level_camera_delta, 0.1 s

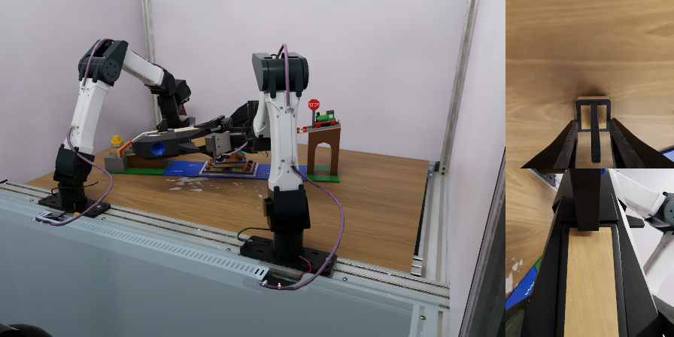R -147 348 1107, -98 8 20, -7 -100 5, 63. L -265 468 1405, 12 97 22, 89 0 -45, 27. Camera 503, 0 37 93, 100 0 0

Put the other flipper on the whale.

R500500500500500500488 L500500500500500500497
